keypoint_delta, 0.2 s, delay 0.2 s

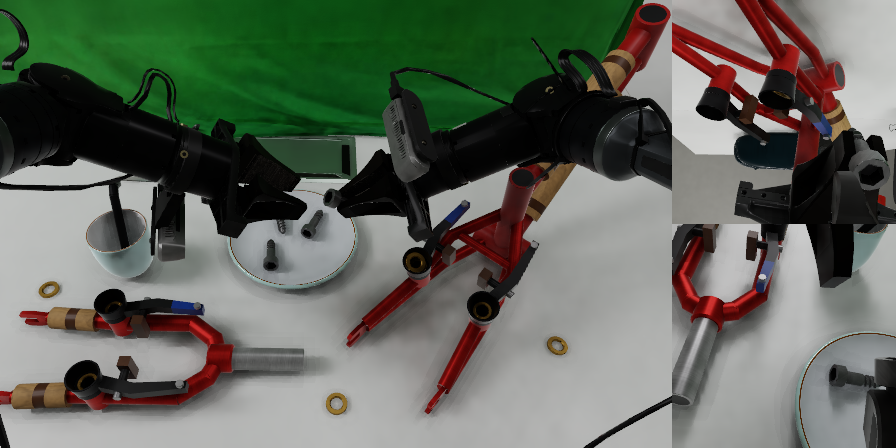R 28 382 375, -84 54 -1, -12 -16 98, 12. L -37 360 360, 82 55 18, -21 -1 98, 36. Camera 536, 3 75 67, 100 -3 0

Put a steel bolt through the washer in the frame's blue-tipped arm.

R493509498500498506502502484 L500500500501500502503497494
